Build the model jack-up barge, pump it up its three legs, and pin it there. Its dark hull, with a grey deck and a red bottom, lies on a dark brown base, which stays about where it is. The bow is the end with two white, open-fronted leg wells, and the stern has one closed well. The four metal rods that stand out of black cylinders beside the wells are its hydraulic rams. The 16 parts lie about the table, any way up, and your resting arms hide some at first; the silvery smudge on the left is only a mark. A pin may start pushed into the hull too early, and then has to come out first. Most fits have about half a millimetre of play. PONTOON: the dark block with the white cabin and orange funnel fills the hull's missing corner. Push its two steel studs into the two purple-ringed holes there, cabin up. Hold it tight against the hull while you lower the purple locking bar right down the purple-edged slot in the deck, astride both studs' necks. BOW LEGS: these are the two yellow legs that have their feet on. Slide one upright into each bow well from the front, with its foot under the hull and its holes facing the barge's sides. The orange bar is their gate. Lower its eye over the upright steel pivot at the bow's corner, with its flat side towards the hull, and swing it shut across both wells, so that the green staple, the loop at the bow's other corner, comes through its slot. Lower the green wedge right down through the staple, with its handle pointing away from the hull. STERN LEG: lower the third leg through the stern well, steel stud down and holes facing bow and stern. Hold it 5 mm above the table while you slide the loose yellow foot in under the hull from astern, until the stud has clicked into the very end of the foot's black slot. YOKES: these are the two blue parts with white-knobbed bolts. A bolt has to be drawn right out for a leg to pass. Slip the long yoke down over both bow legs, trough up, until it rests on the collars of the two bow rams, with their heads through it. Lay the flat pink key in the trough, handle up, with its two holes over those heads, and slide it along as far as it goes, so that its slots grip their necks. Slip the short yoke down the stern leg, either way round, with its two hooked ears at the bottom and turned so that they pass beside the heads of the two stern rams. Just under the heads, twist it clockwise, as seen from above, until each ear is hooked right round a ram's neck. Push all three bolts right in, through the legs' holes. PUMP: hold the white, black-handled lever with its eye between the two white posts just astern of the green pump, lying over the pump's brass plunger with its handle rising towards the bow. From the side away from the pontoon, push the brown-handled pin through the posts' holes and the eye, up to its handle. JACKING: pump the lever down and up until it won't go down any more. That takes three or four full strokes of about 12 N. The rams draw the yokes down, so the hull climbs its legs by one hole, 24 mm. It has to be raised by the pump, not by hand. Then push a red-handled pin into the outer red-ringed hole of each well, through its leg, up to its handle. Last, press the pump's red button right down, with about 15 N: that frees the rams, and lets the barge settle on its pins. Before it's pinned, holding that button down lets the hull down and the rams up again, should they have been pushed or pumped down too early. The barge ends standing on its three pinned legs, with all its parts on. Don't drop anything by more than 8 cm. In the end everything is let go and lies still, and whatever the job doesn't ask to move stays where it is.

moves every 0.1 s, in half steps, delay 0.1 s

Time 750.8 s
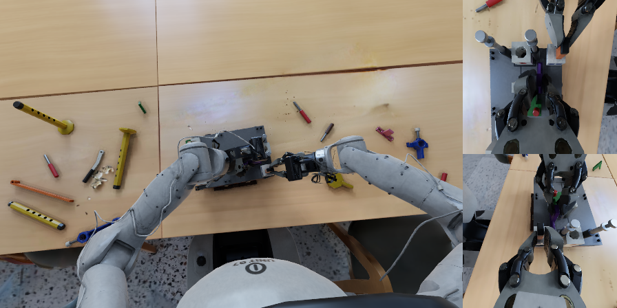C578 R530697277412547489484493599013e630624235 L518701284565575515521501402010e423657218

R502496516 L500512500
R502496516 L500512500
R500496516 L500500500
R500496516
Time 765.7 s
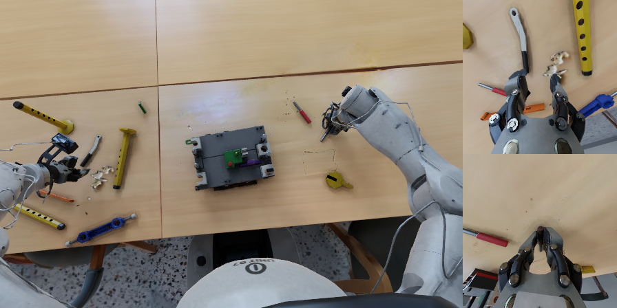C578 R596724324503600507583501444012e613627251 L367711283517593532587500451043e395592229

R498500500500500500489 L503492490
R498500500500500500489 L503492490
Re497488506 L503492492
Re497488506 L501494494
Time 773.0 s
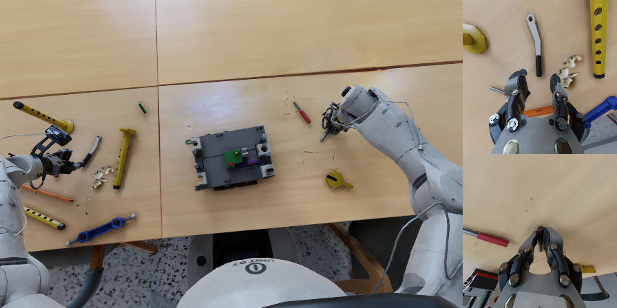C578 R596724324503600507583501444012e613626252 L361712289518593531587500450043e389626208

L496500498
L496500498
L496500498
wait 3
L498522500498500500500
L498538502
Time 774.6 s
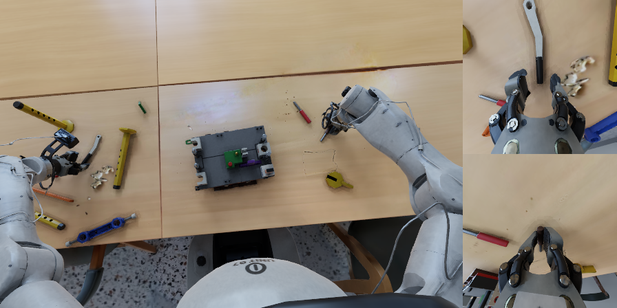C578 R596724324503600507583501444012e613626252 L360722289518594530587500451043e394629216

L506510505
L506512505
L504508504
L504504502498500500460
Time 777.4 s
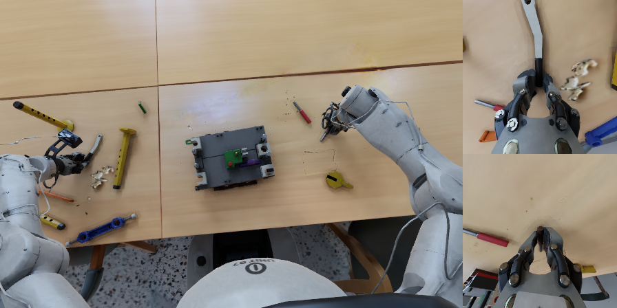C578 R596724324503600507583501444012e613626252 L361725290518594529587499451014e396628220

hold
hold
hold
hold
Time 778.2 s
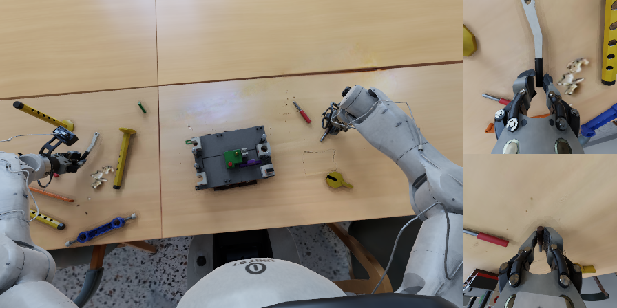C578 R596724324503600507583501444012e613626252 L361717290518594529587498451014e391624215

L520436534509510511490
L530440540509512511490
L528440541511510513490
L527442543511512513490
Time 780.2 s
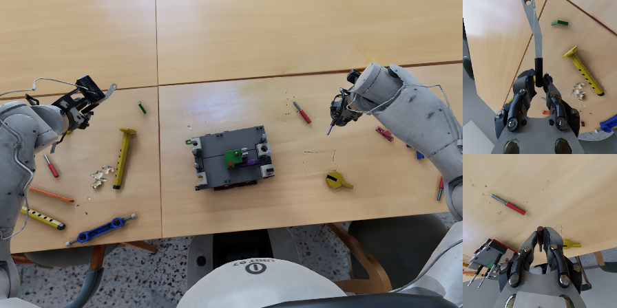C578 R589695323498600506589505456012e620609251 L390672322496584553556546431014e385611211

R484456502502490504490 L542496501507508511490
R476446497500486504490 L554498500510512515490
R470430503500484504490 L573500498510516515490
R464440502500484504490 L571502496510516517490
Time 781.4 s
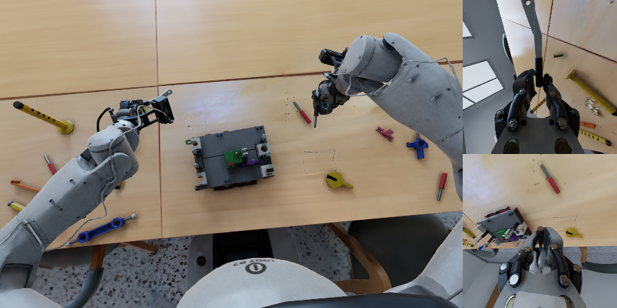C578 R562672323485599503598515487012e613596256 L429670323488566574515575436014e389616215

R454500497500490504490 L551504496505508509490
R454500497500488504490 L551502498507510509490
R440502499500486504490 L556500500511512513490
R422502497497482506490 L579504495510516515490
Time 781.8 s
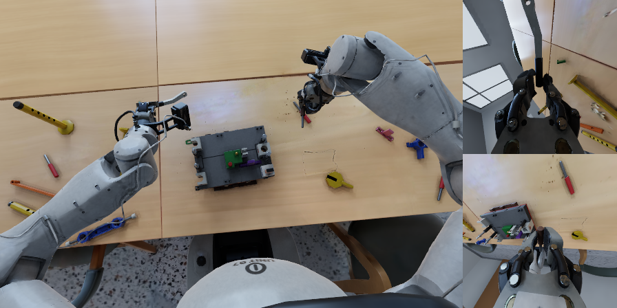C578 R551671323482598502598518496012e608597259 L440670324488560579503580440014e392620219

R452502497498490504490 L549504495507510509490
R454502497500490504490 L547504491507510509490e517524510
R440502499499486506490 L555500492511512513490e521528514
R422502497499484506490e449498521 L574504486508516515490
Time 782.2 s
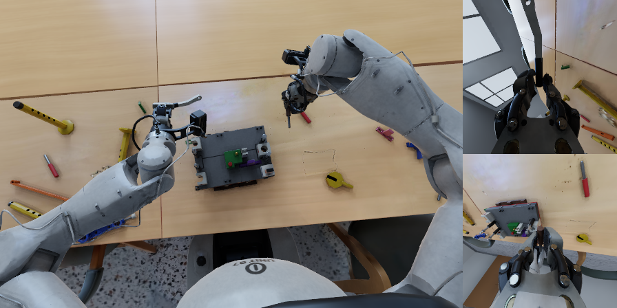C578 R539671323479598499598521505012e601597262 L450669323490553584491584446014e395623223

R452502497498492504490e466494512 L545504491505510509490
R458510499500490502490 L542502483507510509490
R447516502502486504490 L549498473512512515490
R434522497500484504490 L562504467510516515490
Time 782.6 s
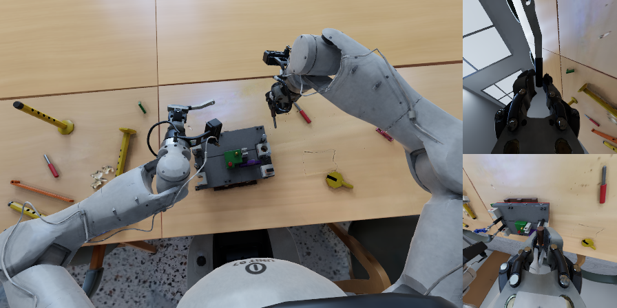C578 R528672322476597497596524514012e593597265 L460669321492547588479586453014e399627226

R442534498498492502490 L555506460510516515490
R444546498 L549502453512514517490
R448550496 L550506451508514517490
R452554495 L546504449508516515490e509530489
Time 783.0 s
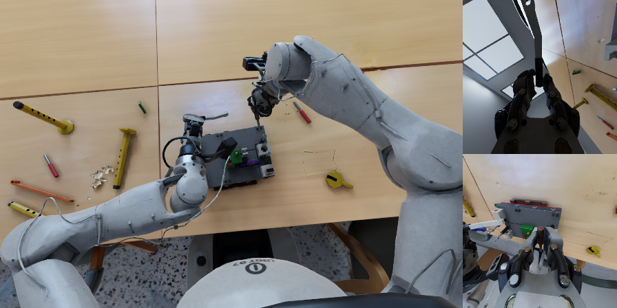C578 R516679322475597496595525519012e583602267 L471669313496538592464586463014e402630227

R456558497 L542502444510516515490e506532481
R456564495 L539508438508514515490
R472542497 L527506461505508509490
R488542481 L529504459507510509490
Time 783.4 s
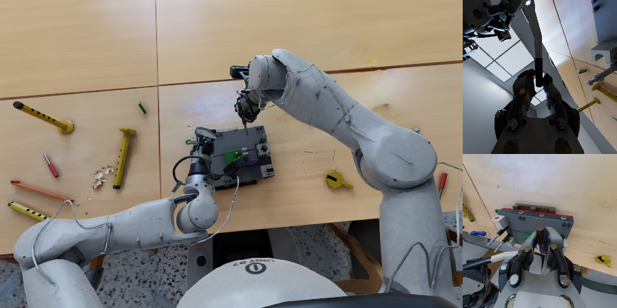C578 R507689322475597495595525519012e574608268 L479669303502532595452583473014e403635225

R497548473 L534498451511512513490e506530479
R496552463 L536506446507514513490e507536473
R497538472 L525506460503508508490
R500520486e510518497 L515516477504504504490
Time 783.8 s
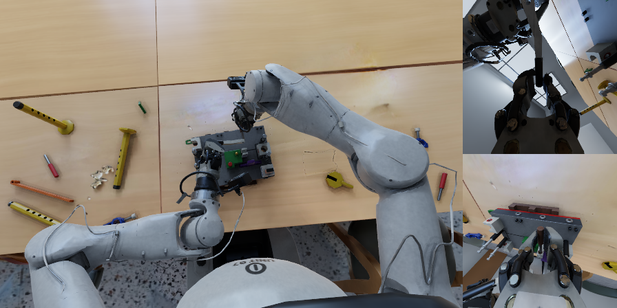C578 R506698317475597496595525519012e575612268 L484669295507526596443580483014e405639222

R501506494 L510524487504504502490
L505528491e503526472
L505522492e504530468
L501520492498500502490
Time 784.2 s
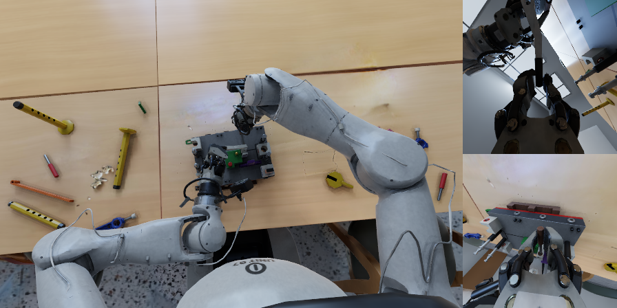C578 R506699316475597495595525519012e576614267 L487672293509524597440579486014e406642220

L501514494
L502510496
L503512494502500500490e505520476
L505512494e503522472
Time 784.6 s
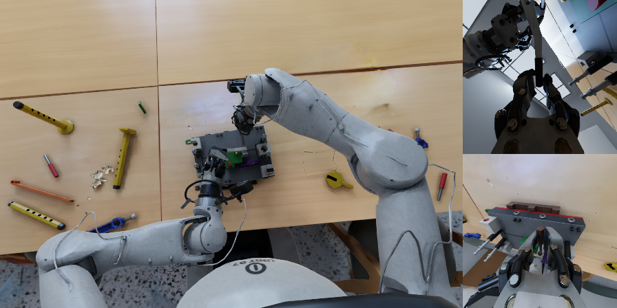C578 R506699316475597495595525519012e576614267 L487675292509524597439578486014e406645218

L501516494
L500506498
hold
hold
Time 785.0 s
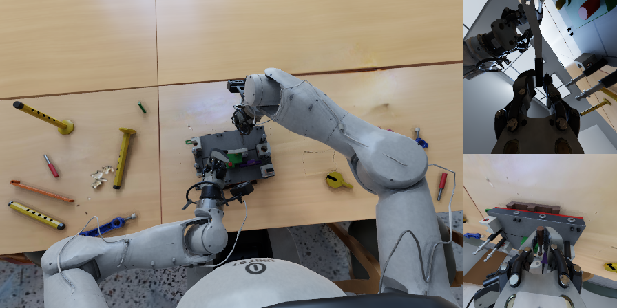C578 R506699316475597495595525519012e576614267 L487677291509524597439578486014e407647215

hold
L502500504504506502490
L501502508508512503490
L495508508506508503490
L494512503
L498506500
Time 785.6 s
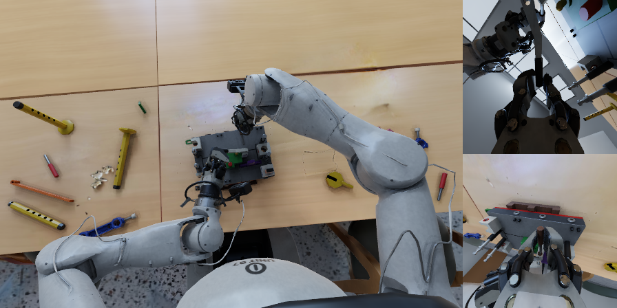C578 R506699316475597495595525519012e576614267 L488677292514521597438578492014e405646215

L498502500e499506490
Le499506490
L496502500
hold
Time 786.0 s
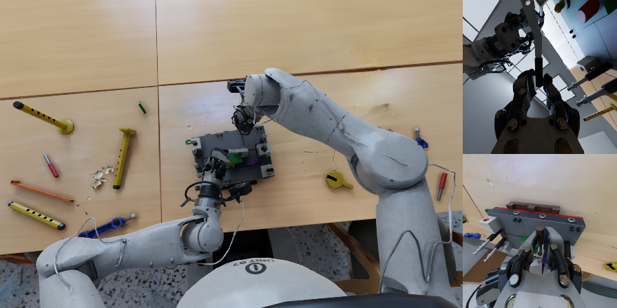C578 R506699316475597495595525519012e576614267 L488678292514520597438578493014e405646214

hold
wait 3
L498502500
L498506502500500502490
L498506502
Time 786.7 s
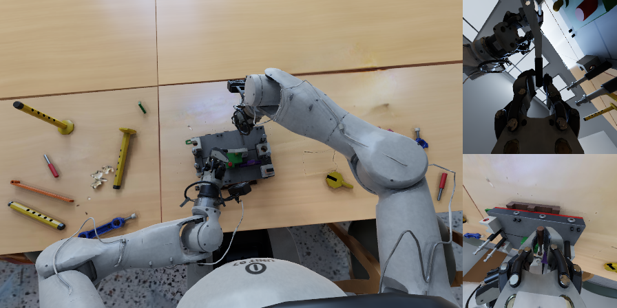C578 R506699316475597495595525519012e576614267 L487678292514521597438578492014e405646214

L500506500
L500510500
L500514500
L502514498
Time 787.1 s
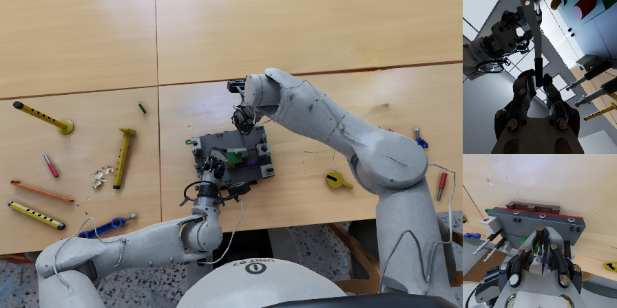C578 R506699316475597495595525519012e576614267 L487679293514520597438578493014e405646214

L502516496e503510488
L502520496e504512486
L502524496
L500500500500500500490
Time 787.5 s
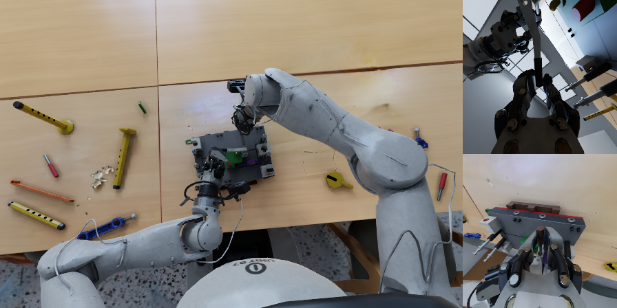C578 R506699316475597495595525519012e576614267 L487679293514518597438578494014e406647212

L500500500
hold
hold
hold
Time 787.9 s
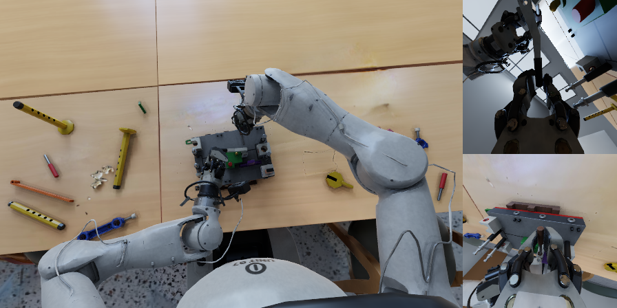C578 R506699316475597495595525519012e576614267 L487679293514518597438578494014e406647212

L500502500
L500498500
L500498498
L500498498
L500498496
L501498494
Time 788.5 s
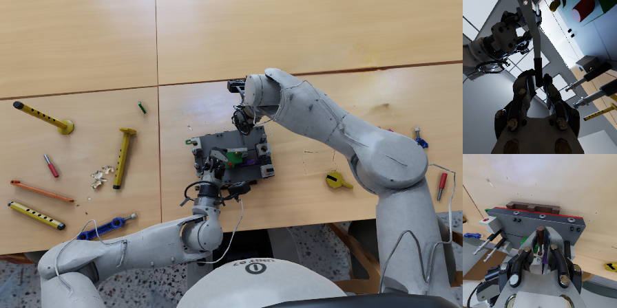C578 R506699316475597495595525519012e576614267 L487679293514519597438578494014e406647212

L500498496
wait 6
L500502500498500500490
L502504500494500501490
L502506502
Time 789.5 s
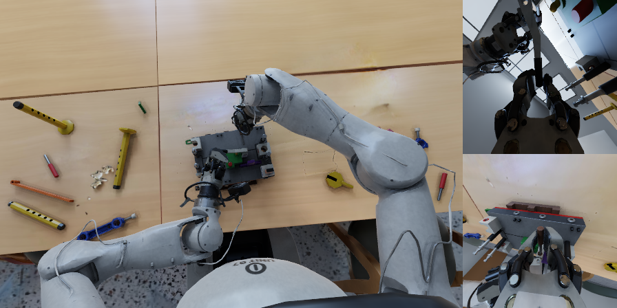C578 R506699316475597495595525519012e576614267 L487679292513520597437578493014e406647212

L504504502
L504504502
L504504502
L502504500
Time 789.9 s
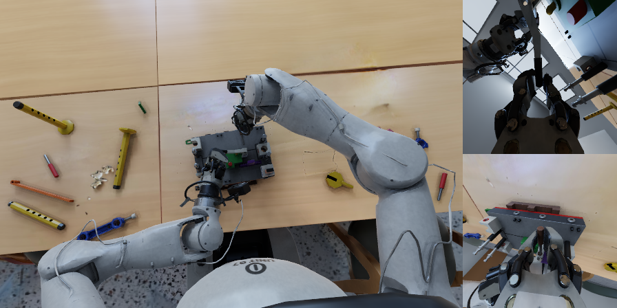C578 R506699316475597495595525519012e576614267 L487680292513522597437577491014e406647212

L502504500
L502504500
hold
hold
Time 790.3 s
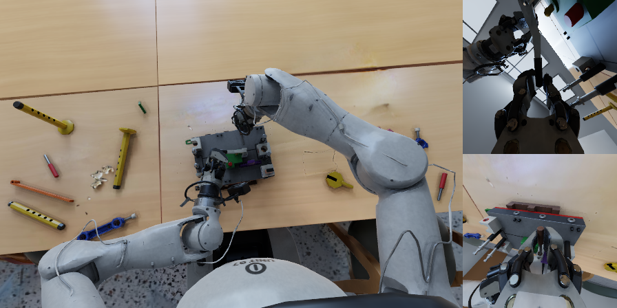C578 R506699316475597495595525519012e576614267 L487681292513522597437577491014e406648212

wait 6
R498500496 L500502500
R499500492 L500504500
R499500492502498502490 L500508500500498502490
R499500492 L500508500
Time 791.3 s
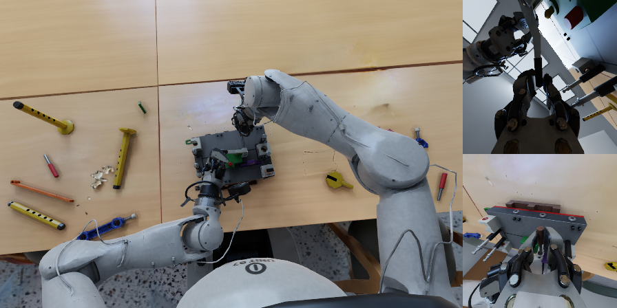C578 R506699315475597495595525519012e577614267 L487681292513522597437577491014e406648212

R497498492500498500490 L500508500
R497498492 L500508500
R498500496 L498504500
R498498498
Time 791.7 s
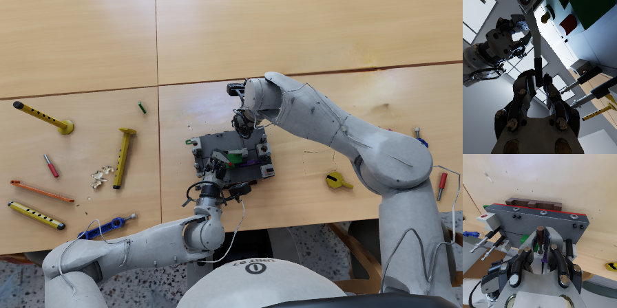C578 R506699313475597495595526520012e578614267 L488683292513522597437577491014e407649212

hold
hold
R500498504
R500498504
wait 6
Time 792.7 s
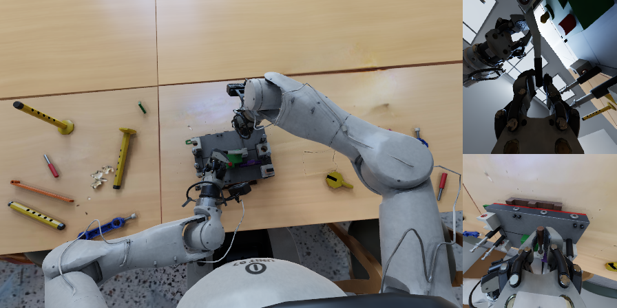C578 R506699313475597495595526520012e578614267 L487683292513522597437577491014e407649212

hold
R500500498502498500490
R501500494
R503500490
R503500492
R503500492
